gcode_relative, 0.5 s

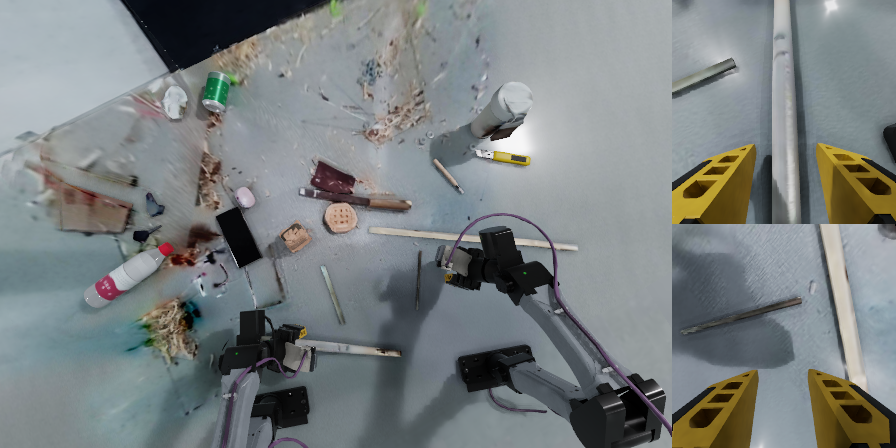R 281 -229 51, 12 33 -94, 88 -48 -6, 44. L 144 203 26, -18 -56 -81, -96 27 2, 54. Camera 352 83 913, 11 -3 -99, -17 -98 1

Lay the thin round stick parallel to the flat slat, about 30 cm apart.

T1 G91 G1 X-19.7 Y125.8 Z2.5 A-3.2 B3.3 C-17.4 S44.3
T2 G91 G1 X0.1 Y-0.4 Z0.6 A0.0 B0.0 C0.0 S55.8
